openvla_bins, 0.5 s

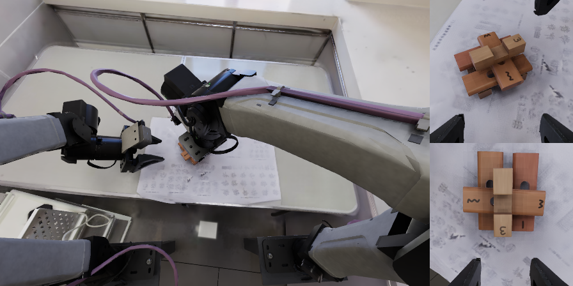R -34 9 480, -16 28 95, 76 -58 30, 33. L -156 20 500, 80 7 59, 24 87 -43, 50. Camera 552, 3 -44 -90

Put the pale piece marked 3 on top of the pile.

128 127 128 128 128 128 98 128 128 128 128 128 128 143
